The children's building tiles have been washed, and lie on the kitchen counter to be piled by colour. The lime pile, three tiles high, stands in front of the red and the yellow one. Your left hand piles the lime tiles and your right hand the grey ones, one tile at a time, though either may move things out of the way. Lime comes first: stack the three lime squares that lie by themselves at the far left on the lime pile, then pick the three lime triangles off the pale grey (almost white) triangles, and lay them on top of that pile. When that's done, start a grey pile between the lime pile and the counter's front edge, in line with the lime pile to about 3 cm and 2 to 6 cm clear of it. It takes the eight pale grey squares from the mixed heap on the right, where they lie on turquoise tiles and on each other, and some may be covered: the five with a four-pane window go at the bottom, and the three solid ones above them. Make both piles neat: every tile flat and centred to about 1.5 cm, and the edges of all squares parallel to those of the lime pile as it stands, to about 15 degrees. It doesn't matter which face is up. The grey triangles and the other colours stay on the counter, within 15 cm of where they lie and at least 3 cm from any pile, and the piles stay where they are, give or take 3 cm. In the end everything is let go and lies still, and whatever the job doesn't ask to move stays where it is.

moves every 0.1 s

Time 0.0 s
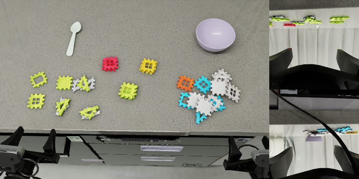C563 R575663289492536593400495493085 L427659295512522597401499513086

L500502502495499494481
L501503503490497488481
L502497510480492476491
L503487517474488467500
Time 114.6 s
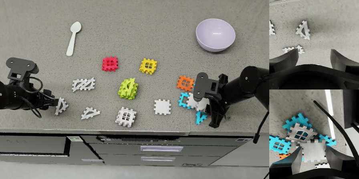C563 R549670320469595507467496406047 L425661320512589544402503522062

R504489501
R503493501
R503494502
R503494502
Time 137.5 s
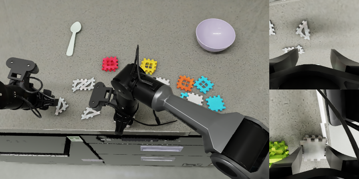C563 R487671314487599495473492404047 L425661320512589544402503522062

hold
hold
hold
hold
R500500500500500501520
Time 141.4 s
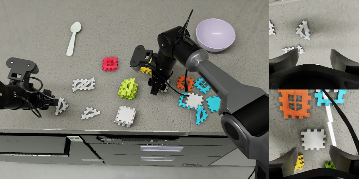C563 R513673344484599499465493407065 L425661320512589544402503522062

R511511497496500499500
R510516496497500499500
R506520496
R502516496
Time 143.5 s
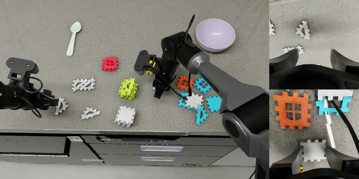C563 R516679343485599496465491407047 L425661320512589544402503522062

R500491500
R500483500
R500479500501500501490
R500476500503501502490
R500482500503501501490
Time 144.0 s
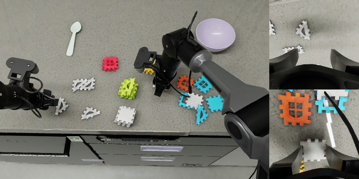C563 R516674344484599498465492407047 L425661320512589544402503522062

R500488501
R500494500
R500496500
R500496501
R500496501
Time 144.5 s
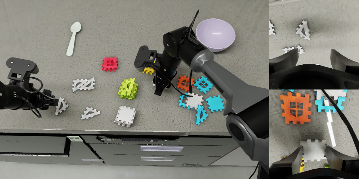C563 R516673343484599498465493407047 L425661320512589544402503522062

R500496500
R500497500
hold
hold
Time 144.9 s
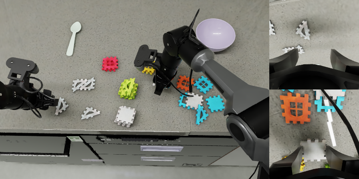C563 R516672344484599499464493407047 L425661320512589544402503522062

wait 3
R499489500502499502490
R499478499505499503490
R491473491505498504490
R484473483505498504490
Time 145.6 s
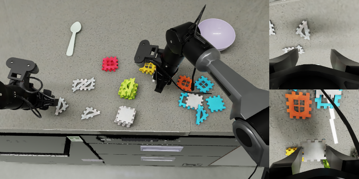C563 R515664343481598504465497406047 L425661320512589544402503522062

R471485467501496502490
R461496455498495501490
R454503448496495500490
R452506445496495499490
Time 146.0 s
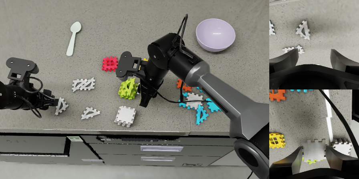C563 R500660329479598502471496404047 L425661320512589544402503522062

R456509449497497499490
R460511454497498499490
R474520469496500497490
R485528483495501494490
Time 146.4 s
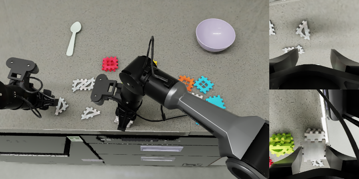C563 R487662314480598498474493404047 L425661320512589544402503522062

R494530495496501494490
R498527500497501495490
R499517501499500497490
R499511501
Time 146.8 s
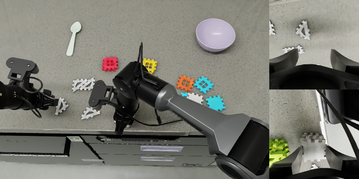C563 R487668313484599495473491404047 L425661320512589544402503522062

R499509502
R499509502
R499508502
R500507501
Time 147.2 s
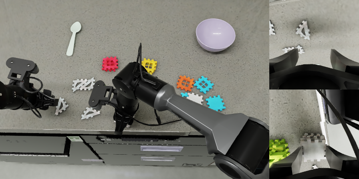C563 R487669314485599495473491404047 L425661320512589544402503522062

R500505500
R500503500
hold
hold
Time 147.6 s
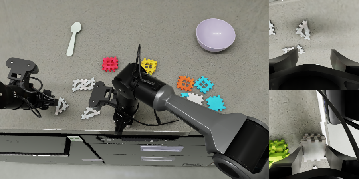C563 R487670314485599495473491404047 L425661320512589544402503522062

hold
hold
R501500500500500500520
R501500500500500500520
R500500500500500500516
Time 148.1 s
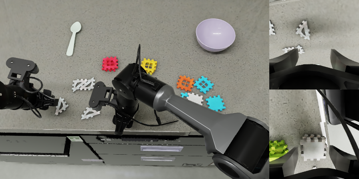C563 R487670314485599495473491404064 L425661320512589544402503522062

hold
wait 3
R503491501501500502500
R505484502501500503500
R528484507501501501500
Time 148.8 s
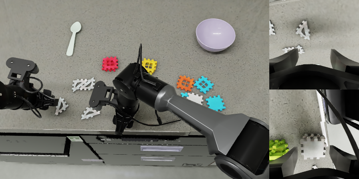C563 R488668314484599496473492404065 L425661320512589544402503522062

R550487514499501499500
R571494520499503499500
R580500522499504500500
R583503522499505501500
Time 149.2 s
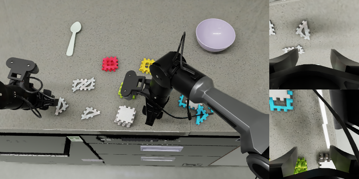C563 R511666319485599497469492405065 L425661320512589544402503522062

R582504523499505502500
R577506521499503502500
R572509519499502502500
R549516512
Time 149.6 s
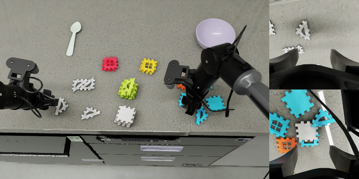C563 R538667326484599498464492407065 L425661320512589544402503522062

R528523506
R510518502
R502512499
R500508499
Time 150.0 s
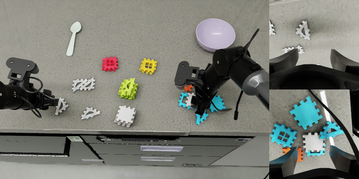C563 R542670327483599499465493406065 L425661320512589544402503522062

R500508498497500501500
R500507498497500501500
R500507498497500501500
R500506498
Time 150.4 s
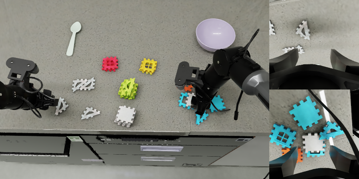C563 R542671327482598498466492406065 L425661320512589544402503522062

R500505498
R500503499
hold
hold
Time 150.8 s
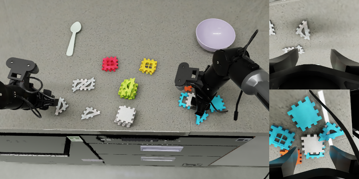C563 R542672327482598497465491407065 L425661320512589544402503522062

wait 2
R500507500
R499515500
R499517500
R499515501
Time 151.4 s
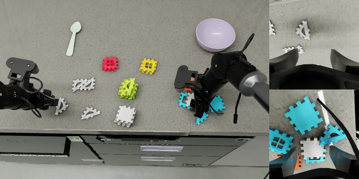C563 R543676327482598497465490407065 L425661320512589544402503522062

R499508501
R499503501
hold
hold
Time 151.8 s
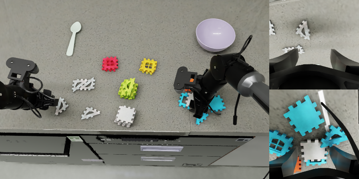C563 R542678327482598497465491407065 L425661320512589544402503522062

hold
R500500499500500500460
R499500499500500500460
R499500499500500500460
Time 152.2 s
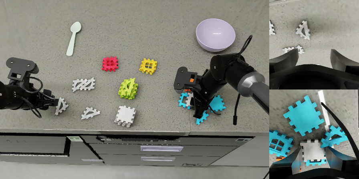C563 R542678327482598497465491407047 L425661320512589544402503522062

R500500500500500500460
R500500500500500500460
R500500500500500500460
R495495504
R490490509
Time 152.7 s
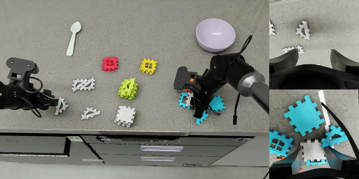C563 R542677328482598497465491407047 L425661320512589544402503522062

R490481509
R493474506
R497479501
R499487500
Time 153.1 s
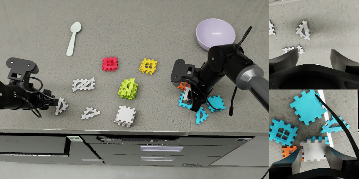C563 R540672330481598497465490407047 L425661320512589544402503522062

R500492500
R500493501
R500493501
R500493501
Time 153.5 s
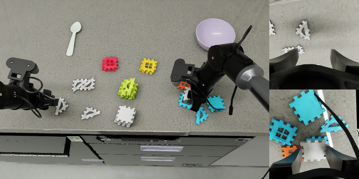C563 R540672330481598496465490407047 L425661320512589544402503522062

R500494501
R500496501
R500498500
hold
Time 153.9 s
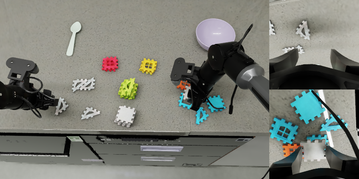C563 R540671330481598497465491407047 L425661320512589544402503522062

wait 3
R487498496
R474496491
R451491483500498500490
R434488477500496500490
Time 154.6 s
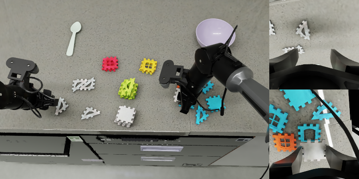C563 R529668327482598497467491406047 L425661320512589544402503522062

R424486474500495500490
R422488472500495499490
R423490473501497500490
R425490474502498502490
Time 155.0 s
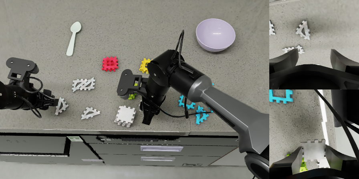C563 R501664318482598497474492404047 L425661320512589544402503522062

R440500481501500501490
R455510486
R476516495499501499490
R491517501499501498490
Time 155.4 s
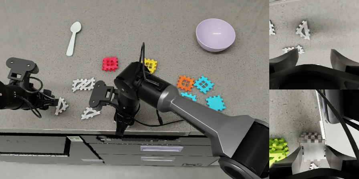C563 R487667312484599495474491404047 L425661320512589544402503522062

R497509504
R498502504
R498498505
R498498504
R498498504
R498498505
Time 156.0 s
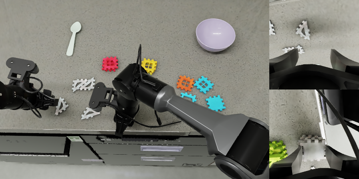C563 R487669312485599494473490404047 L425661320512589544402503522062

R498498504
R498498503
R499498502
R499499501
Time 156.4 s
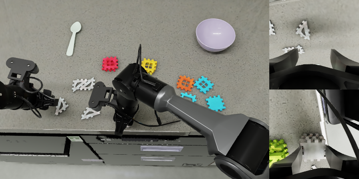C563 R487669313484599495474491404047 L425661320512589544402503522062

hold
hold
R500499500500500500516
R500499500500500500516
